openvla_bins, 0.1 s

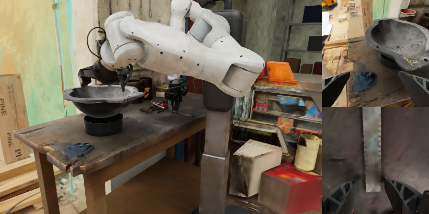R 71 16 1343, 0 96 29, -65 22 -73, 35. L -200 -67 754, -46 35 81, 83 -16 54, 80. Camera 416, 0 -96 -29

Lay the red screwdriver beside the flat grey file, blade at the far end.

128 125 127 128 128 128 118 128 128 128 128 128 128 255
